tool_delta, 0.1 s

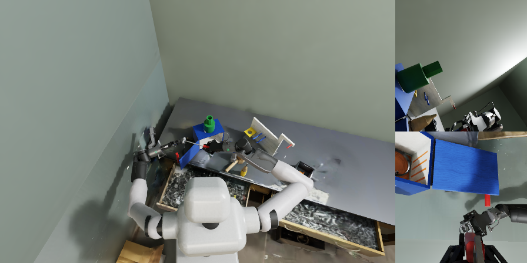R 23 1080 615, -80 51 31, -36 0 -93, 18. L -117 1088 666, 93 -24 27, -11 -90 -42, 37. Camera 1340, -2 83 56, 100 2 0

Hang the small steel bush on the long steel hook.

R494499497500500500482 L498497499502499500463
